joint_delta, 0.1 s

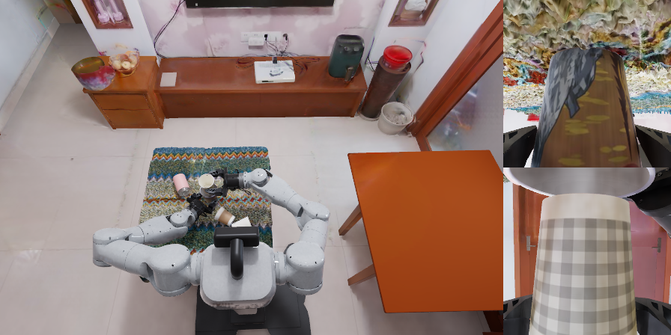R joints -39 -69 17 -69 -129 8 -44, 440 169 208, 1 99 -12, -100 1 0, 68. L joints 37 -23 16 -103 113 15 -16, 439 175 57, 76 -44 -47, 49 87 -1, 69. Camera -163 -47 1362, 51 0 -86, -1 -100 -1

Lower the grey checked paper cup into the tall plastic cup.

R497490493521494517494498 L500500500500500500500498
